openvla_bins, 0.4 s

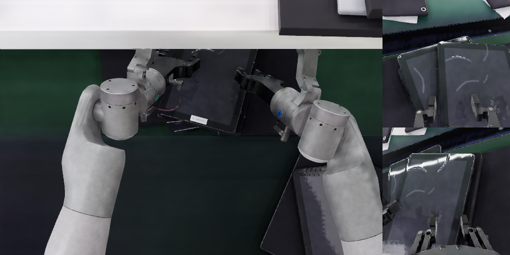R 115 -102 1076, -36 -43 83, 90 9 43, 35. L -22 -139 1089, 36 -43 83, 93 20 -30, 50. Camera 1098, 0 -31 -95

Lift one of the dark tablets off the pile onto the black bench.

121 130 139 128 127 128 123 135 133 139 128 128 129 179
